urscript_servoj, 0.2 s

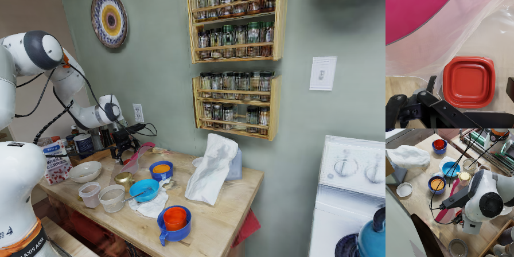R joints 39 32 -14 -113 -7 137 -51, 534 218 16, -3 -24 -97, -99 13 0, 88. Camera -69 -608 546, 77 53 -37, 54 -84 -8
servoj([0.6839, 0.5667, -0.2402, -1.9681, -0.1206, 2.3926, -0.8848])
rq_move(1)

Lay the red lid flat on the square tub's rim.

servoj([0.6796, 0.5754, -0.2384, -1.9688, -0.1189, 2.4087, -0.8897])
rq_move(0)
